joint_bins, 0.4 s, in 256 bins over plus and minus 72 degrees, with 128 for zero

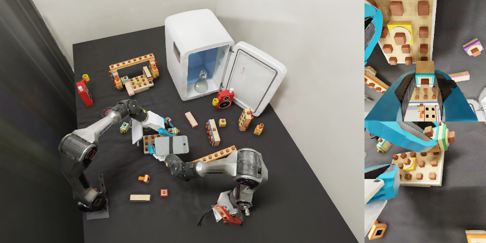R joints 60 94 -45 -88 34 -75, 249 79 60, 67 43 -61, 20 -89 -40, 0. L joints 44 104 -75 -31 52 26, 319 -17 79, 5 -50 -86, 99 10 0, 29. Camera -191 -45 1030, 51 -3 -86, -3 -100 1

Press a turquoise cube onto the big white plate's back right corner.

128 128 127 129 128 126 0 129 127 131 127 127 128 0
